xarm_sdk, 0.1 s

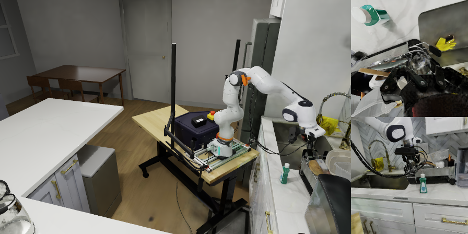R 593 59 380, 25 19 -95, -43 90 7, 68. Camera 998 -1245 1178, -72 53 -44, 60 80 0
arm.set_servo_cartesian([592.9, 59.3, 380.2, 175.8, 18.1, -155.8])
arm.set_gripper_position(660)

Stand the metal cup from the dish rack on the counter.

arm.set_servo_cartesian([592.8, 59.5, 380.2, 175.6, 18.0, -155.8])
arm.set_gripper_position(267)
